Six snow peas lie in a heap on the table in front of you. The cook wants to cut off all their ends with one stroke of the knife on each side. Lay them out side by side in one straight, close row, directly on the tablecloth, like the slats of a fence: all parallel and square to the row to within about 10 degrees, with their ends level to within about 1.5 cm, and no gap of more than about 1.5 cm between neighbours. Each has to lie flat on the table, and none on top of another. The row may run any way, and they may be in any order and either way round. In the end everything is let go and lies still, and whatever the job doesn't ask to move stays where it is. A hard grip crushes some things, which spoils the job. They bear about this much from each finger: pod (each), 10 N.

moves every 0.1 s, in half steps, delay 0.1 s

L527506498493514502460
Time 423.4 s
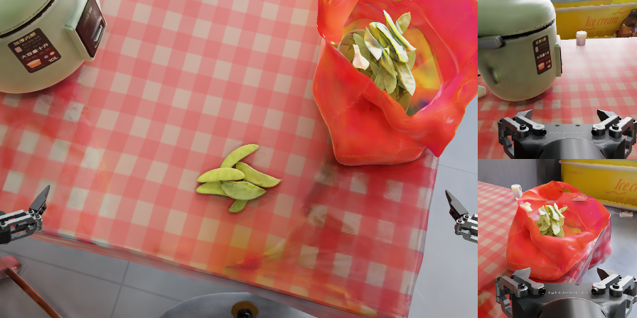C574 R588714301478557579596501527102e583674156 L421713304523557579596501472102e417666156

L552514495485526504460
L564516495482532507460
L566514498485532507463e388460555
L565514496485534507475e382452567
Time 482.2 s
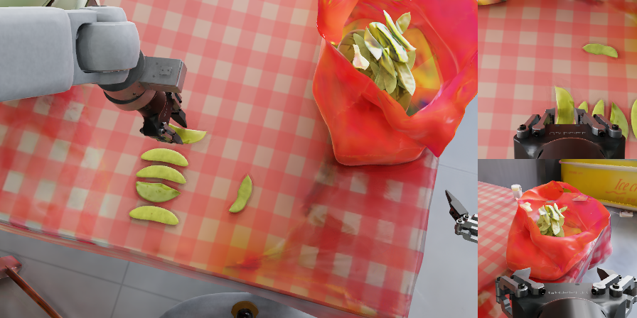C574 R588714301478557579596501527102e583674156 L477747328527596492481497402030e405610298

L482512505503496500500
L486510509
L489510500
L490508502
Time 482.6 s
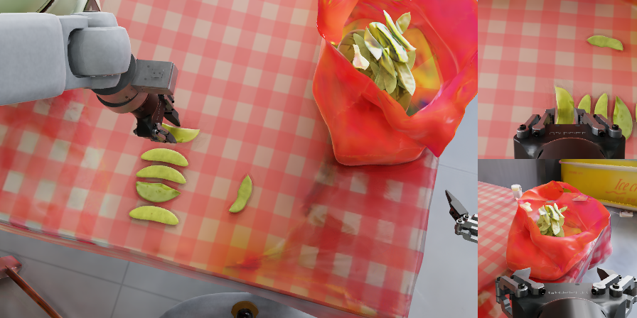C574 R588714301478557579596501527102e583674156 L474749329528596494483498401030e403611297

L489508506503498500500
L487508507
L492506500
L496502499
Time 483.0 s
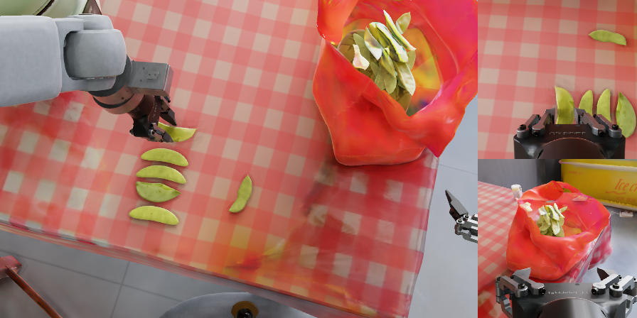C574 R588714301478557579596501527102e583674156 L472751330528596495484500401030e402612297

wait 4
L499508499
L499518499
L500520500
L501516501
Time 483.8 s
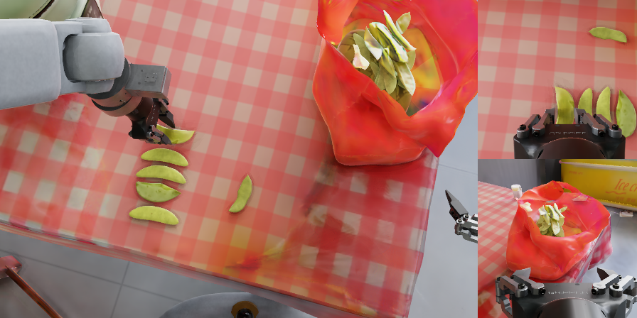C574 R588714301478557579596501527102e583674156 L472753330528596495484499401030e402613297

L501510501
L501506501
L501502501500498500514
L501500501500498500506
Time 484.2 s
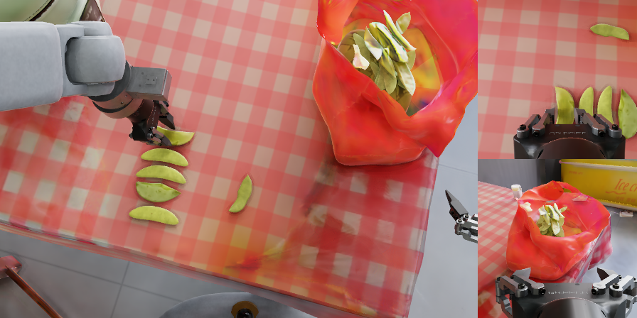C574 R588714301478557579596501527102e583674156 L471755330528596495484499401032e403614298

L503500500
hold
hold
hold
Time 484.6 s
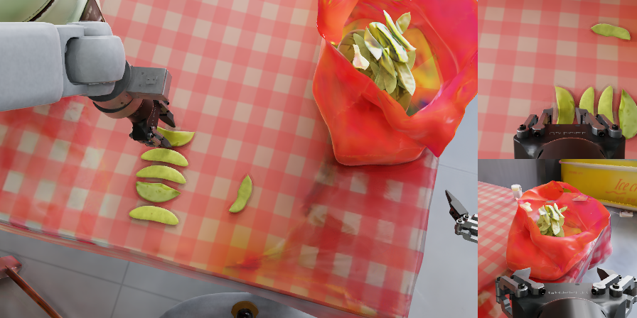C574 R588714301478557579596501527102e583674156 L471755330528596495485499401037e402614298

hold
L501486499
L501470499
L507462493500486500495
L514466483500470500495
L525474469500466497495
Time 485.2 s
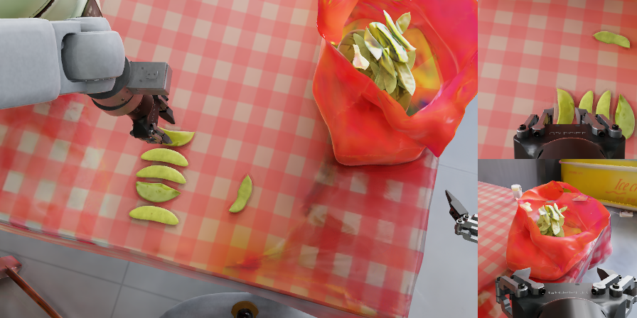C574 R588714301478557579596501527102e583674156 L472750330527596498493500400034e400612296

L531480463500466497500
L532488458499468499500
L532492456499468499500e500496500
L532494458499466499500e507490504
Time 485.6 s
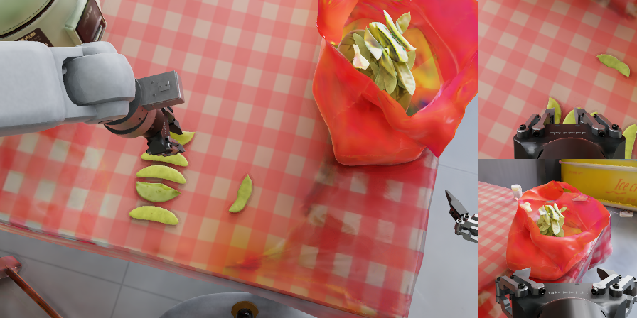C574 R588714301478557579596501527102e583674156 L478746324528596505520500402031e395614292

L528494460500468500500
L529496459500468500500
L530496457499468499500e516504512
L533498457499468499500e530492521
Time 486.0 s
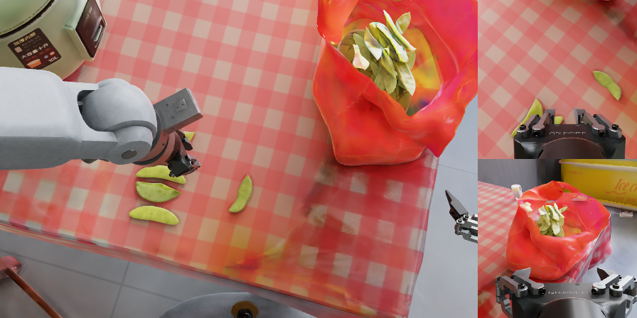C574 R588714301478557579596501527102e583674156 L484745317526596513545500411031e396615293

L531498463500468500500
L529502459500466500500
L532500461500466497500e534514525
L533500460499468499500e543512528
